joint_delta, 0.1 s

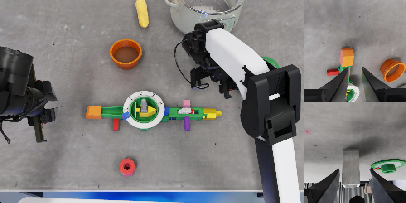R joints 22 138 117 -85 42 -61, 423 -260 54, 3 -71 -71, 100 0 4, 39. L joints -14 66 60 -55 2 -114, 271 232 163, 41 -13 -90, 90 21 38, 18. Camera 4 -1 706, 46 0 -89, 3 -100 2

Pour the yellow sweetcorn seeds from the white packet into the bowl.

R498501493496500497501 L500500500500500500501
